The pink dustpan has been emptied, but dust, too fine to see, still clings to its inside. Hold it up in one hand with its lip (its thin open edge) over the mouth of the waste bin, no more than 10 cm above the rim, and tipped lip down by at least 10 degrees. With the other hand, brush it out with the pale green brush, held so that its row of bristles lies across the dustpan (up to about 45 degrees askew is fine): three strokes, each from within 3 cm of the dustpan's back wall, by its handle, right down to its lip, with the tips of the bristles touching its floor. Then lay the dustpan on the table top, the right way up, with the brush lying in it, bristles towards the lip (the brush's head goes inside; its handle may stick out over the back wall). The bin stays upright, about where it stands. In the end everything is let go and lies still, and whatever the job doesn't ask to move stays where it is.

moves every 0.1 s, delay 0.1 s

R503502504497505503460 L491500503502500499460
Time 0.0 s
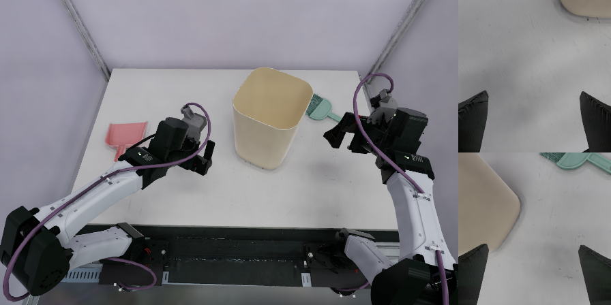C560 R579658354478551583595529508096 L472674345539566564588492453096

R507503508493509505460 L482499506504499499460
R510505513490513508469 L468498510507497498469
R511501517489516509500 L462492515510496497500
R510494517492515508500 L468488516512497496500
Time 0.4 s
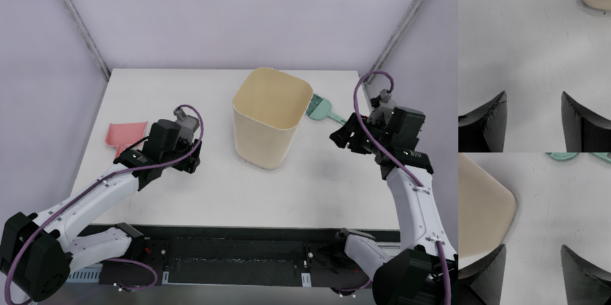C560 R581663356482559579594535496055 L462676346535566566591493459056

R508491517493515508500 L469488516513498497500
R507490518494514508500 L469489516513498497500
R507493519493514508500 L466490516513497497500
R507495519492515508500 L463488517514496498500
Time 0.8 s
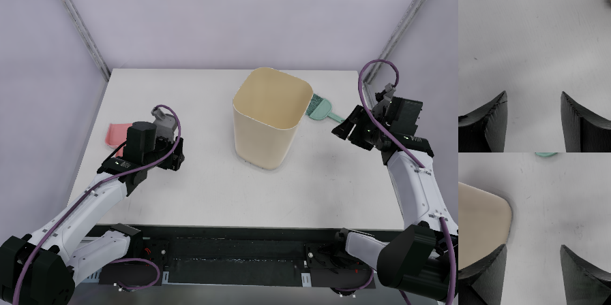C560 R584664360488565575589540480055 L449676349530561574594494467056

R507496518491515508500 L463488516515496498500
R506495518492515508500 L464487516516496498500
R506496518492515508500 L463487515517495499500
R506498518492515508500 L463486515517495499500
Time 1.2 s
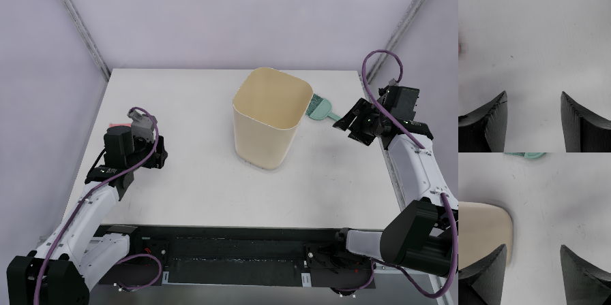C560 R586666365492572569582544464055 L435677351522553582597495477056

R506498518492515508500 L463485515518496500500
R506498518492515507500 L462484515518495500500
R505498517491516507500 L461484514519495501500
R505498517491516507500 L461484514519495502500
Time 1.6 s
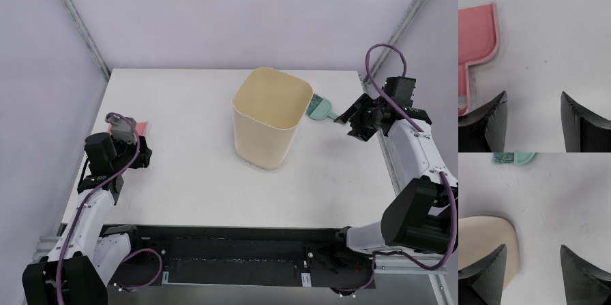C560 R588668370496578563573545448055 L422677353512544589599495489056

R505499517491516507500 L460486512519494503500
R505501516491516508500 L459489511518494503500
R505502516491516508500 L458490509518493504500
R503499511494512505500 L472487509516496504500
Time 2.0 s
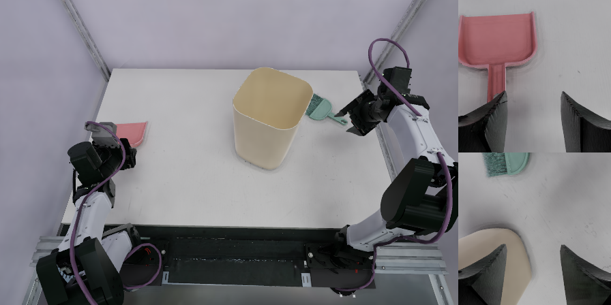C560 R590670374498583555561544434055 L407679353501535594600495501056

R504501514492514506500 L474490508515496505500
R505502517490517507500 L474495506515495505500
R507505523488521509500 L477503504512495504500
R507510523486523510500 L482506502509496503500
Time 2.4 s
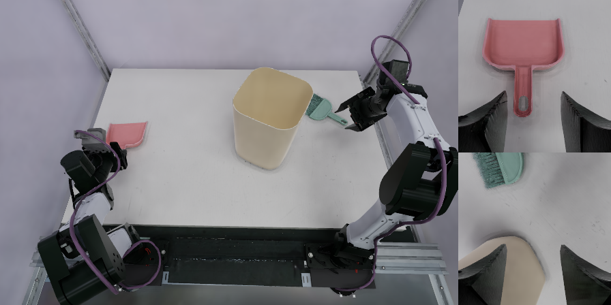C560 R592672380500588548548542423055 L399684353492529595599496509056

R506513518485524511500 L493493506509500504500
R506512517485524511500 L495483507510501504500
R506512515485525511500 L497482506509501504500
R506512514485525510500 L498486505507501503500
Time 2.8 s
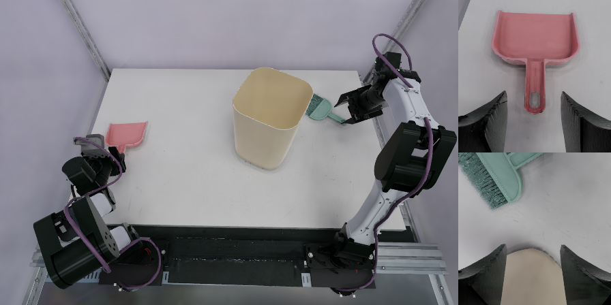C560 R593677388498593536527535410055 L397685353491525596599498510056

R506514511484526510500 L499489503505501502500
R505515509484526510500 L499491503504501501500
R506516507484527511500 L500493502503501500500
R507517506484527511500 L500495502
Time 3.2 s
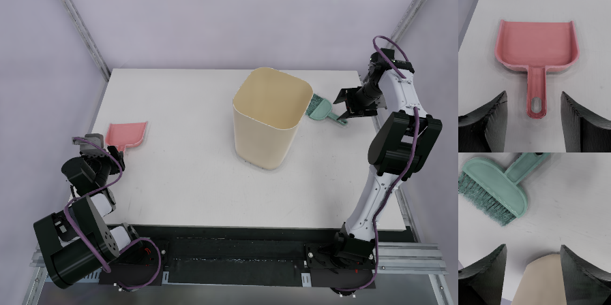C560 R594683394496597525503525403055 L397683354491522597600499510056

R507517505484528511500 L500497501
R505517504485528512500
R503516502486528513500
R502514501487528513500
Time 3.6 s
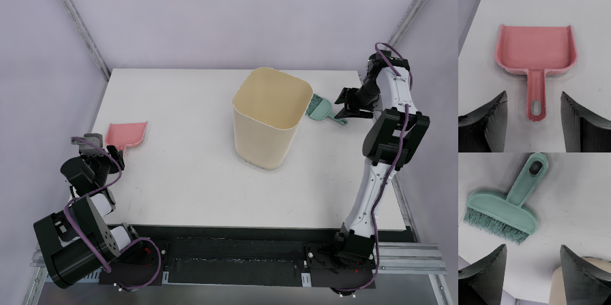C560 R597690398492599515477513403055 L397683354491521597600498509056

R503512503488529513500
R504511504490528512500
R502507501492522510500
R502504500494518509500
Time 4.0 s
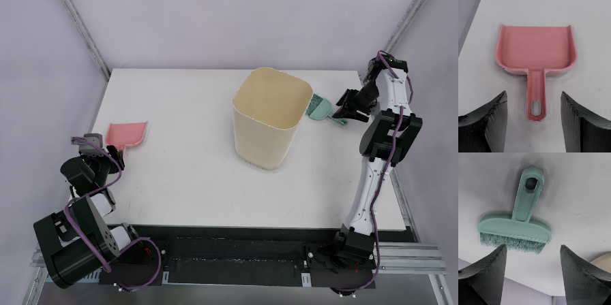C560 R599695401486598511454503411055 L397683354491521597600498509056

R502500501496515507500
R503499504498513506500
R503501503498512506500
R504500504499509504500
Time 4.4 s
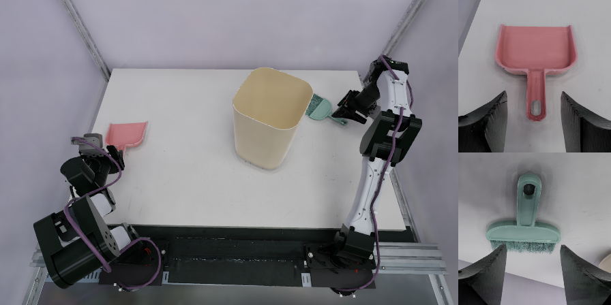C560 R600695402483598511444500417055 L397683354491521597600498509056

R505499506501507503500
R506498508503505502500
R504497506503504501500
R503498504501503501500
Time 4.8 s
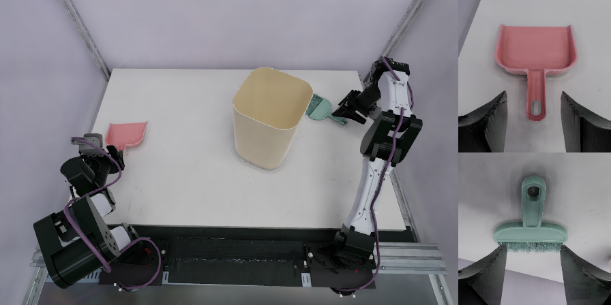C560 R601695404483597514440501420055 L397683354491521597600498509056

hold
R500497499
R500498498
R500498498
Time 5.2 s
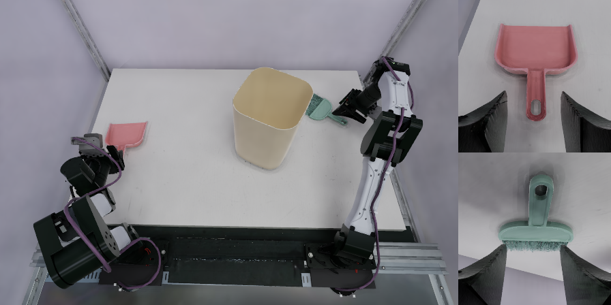C560 R601695405483597515440502420055 L397683354491521597600498509056

R499500497
R500500497
R499500497
R500500497
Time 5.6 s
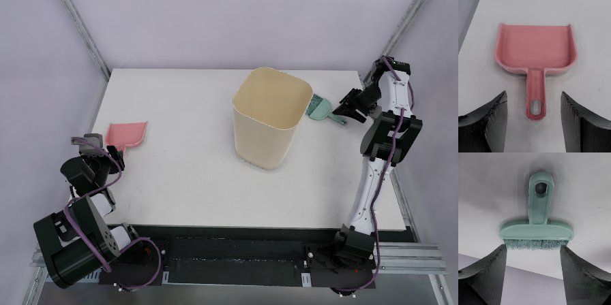C560 R601695405482597514439500421055 L397683354491521597600498509056

hold
hold
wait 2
R498510500 L500506505
R497518500501501500500 L501511509
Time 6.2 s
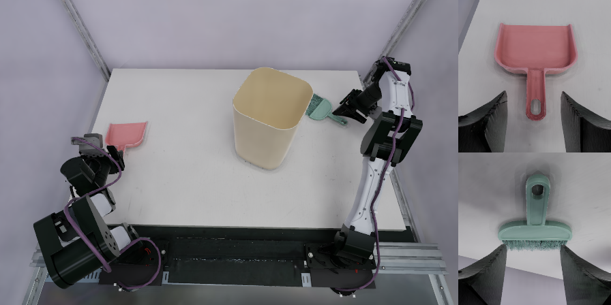C560 R601695404482597514438500421055 L397683354491521597600498509056

R496520500 L501512510
R498511504504501499500 L501508509503500502500
R500495512509501497500 L501501508505500504500
R501491513509501497500 L501501506505500504500
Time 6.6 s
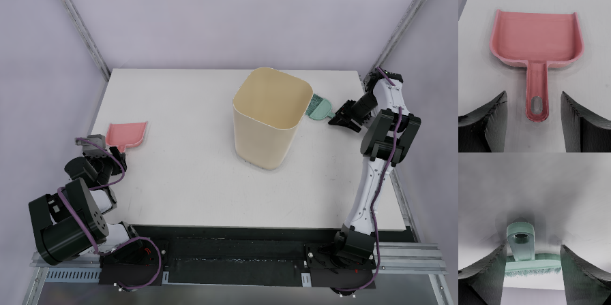C560 R600706401480597509437494422055 L397690356491525596599497510056

R501492510507500497500 L503501504504500503500
R501495508506500498500 L503502502504500503500
R500497506505500498500 L504504500504501502500
R499499504504500498500 L504506499503501501500
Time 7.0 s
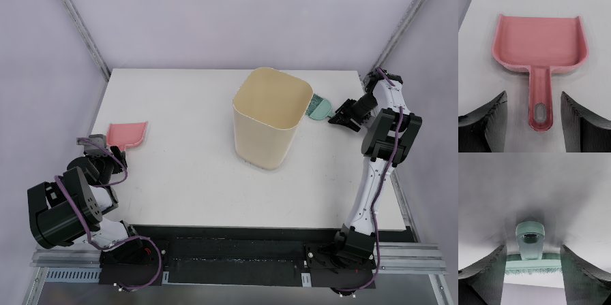C560 R600707403480597513437497422055 L396691358490522597599498511056

R499501503503500498500 L506506497
R500503502 L507504497
R500502501 L507502496
L507502496
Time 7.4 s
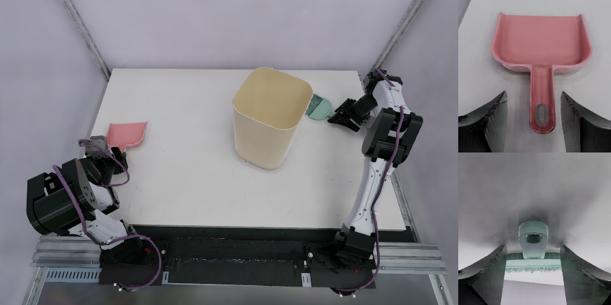C560 R600707404480597515437499423054 L396693358490522597599499511056

R500502499 L507501496
R500502498 L508500496
R501502498 L507502495
R501502498 L507502495
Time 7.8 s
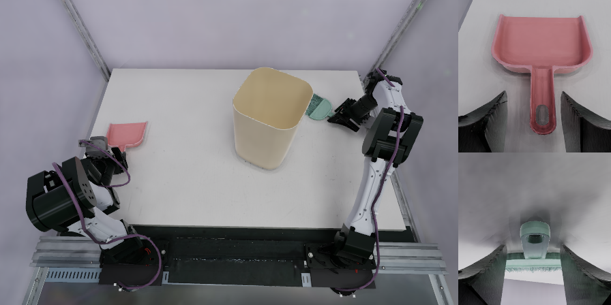C560 R600707404480597516437500423054 L396692358490521597599499511056

R501501498499500498460 L506502496500501500460
R501501498499500498460 L504500499500501500460
R500501497498500499460 L503499500500501500460
R499501497498499499478 L502499500500500500475
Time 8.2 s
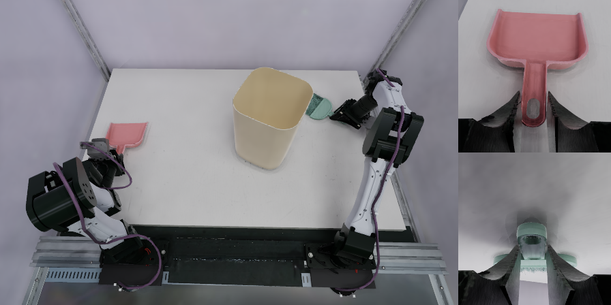C560 R601707405481597517436501423023 L397693357491521597599499510026

R499501497498499499478 L501500500500500500475
R499501497498499499478 L500499500500500500475
R499501497
R499501497
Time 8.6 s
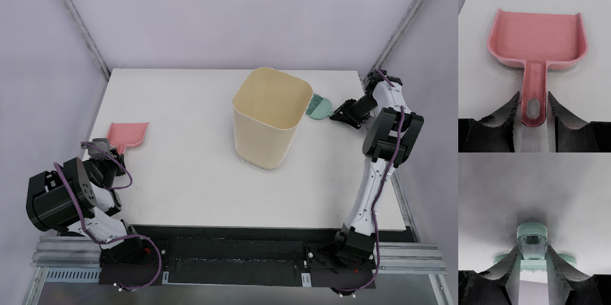C560 R601707405481597517436501423023 L398693357491521597600499509027

R499501497
R499501497
R500501498
R500501498
hold
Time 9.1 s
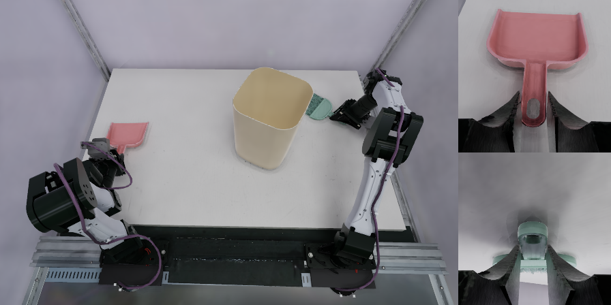C560 R601707404482597515437500423023 L398693357491521597600499509027

hold
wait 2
R500489501 L501495500499500500490
R500477501501499500490 L501490500498500499490
R499457506506496499490 L503476500498502499490
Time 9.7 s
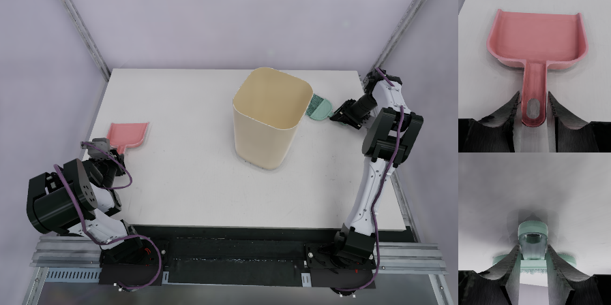C560 R601706402483598512436499423023 L398692356491521597600498509027

R496440513513493500490 L503466502498503498490
R493429519520488499490 L510452502499508497490
R490421522526485498490 L519447501499514496490
R490431520524488499490 L520470498496513495490
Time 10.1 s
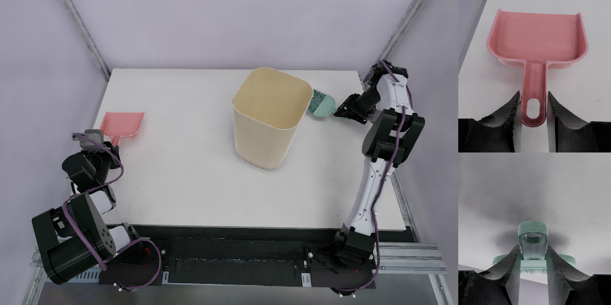C560 R602697403485598515442504419023 L399673358495514599600501505027

R489425522527487498490 L523472495496516494490
R488423523530485497490 L525470493497518492490
R487422524532483496490 L527452489500520493490
R486419524534482496490 L530433488506521495490
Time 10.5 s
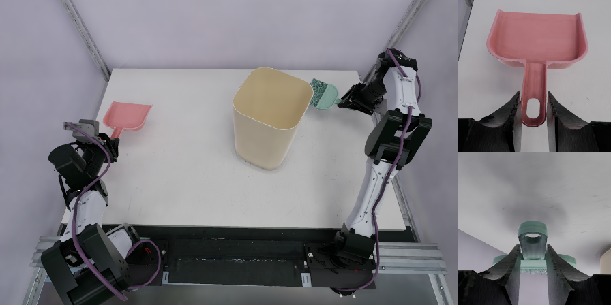C560 R600682404488596526452518414023 L405662356510513599599497490027

R487433523529485498490 L524452490504516496490
R486434522530485497490 L526460487501517495490
R485435521531484497490 L527464485498517494490
R484429521534482495490 L530452483498519496490
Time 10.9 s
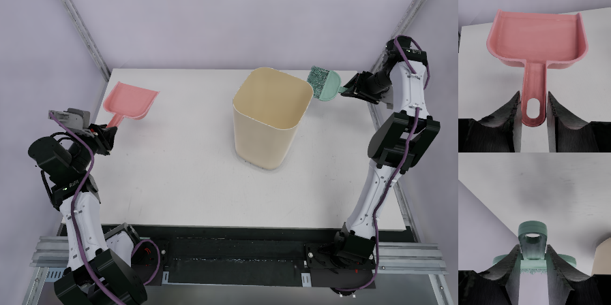C560 R599671406489591539463533413023 L412645353525506597597497475027

R483418521537481494490 L535439481501520499490
R486427521533485496490 L527458486500515499490
R485427519534484496490 L528465488497515499490
R483430518534483495490 L530467489494516499490
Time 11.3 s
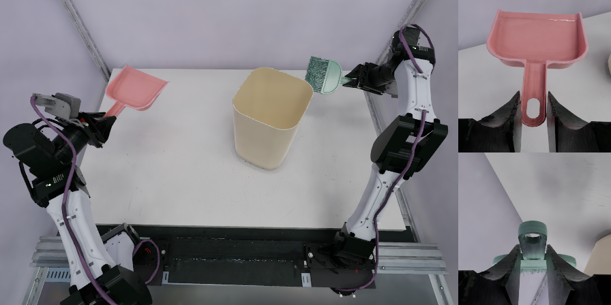C560 R597658408488583554475551417023 L419627348539501592592501461027

R481428516536482494490 L535454492494519502490
R480420516539481493490 L539446494496521506490
R482427515534484495490 L527470497494515504490
R482424514536483495490 L527480504491515505490
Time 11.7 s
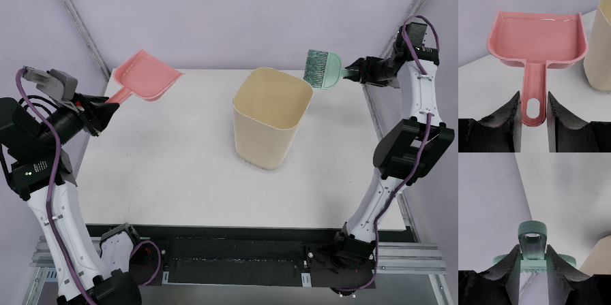C560 R594649409485574566487565425023 L431607346555503583583508445027

R481425512536482495490 L529483509489516507490
R479426509537481494490 L536477515490518510490
R478422507539481493490 L537482518491518512490
R481429506534484495490 L521502512490510509490
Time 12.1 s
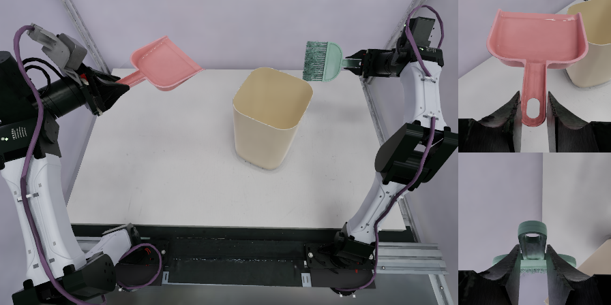C560 R591641411481563576497577436023 L442597351569512571570510430027

R483435505531486496490 L511510507491506507490
R482434503532485495490 L516509506493508509490
R479432500534483494490 L529502511495513512490
R480435499532485494490 L528502513496513511490
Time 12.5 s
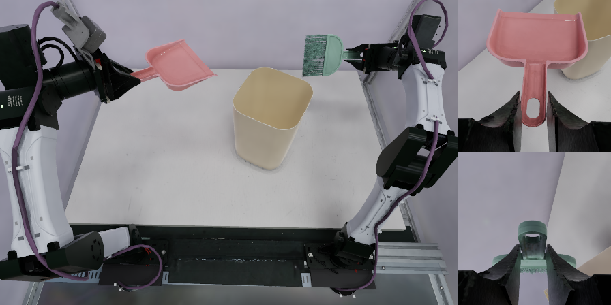C560 R589635412477553582504585447023 L448596354575521563562511423027

R479428497536484493490 L530511513495513513490
R477424494538482492490 L529518510494512515490
R478430494535483493490 L525514508496511513490
R477429492536483492490 L531517505497513513490
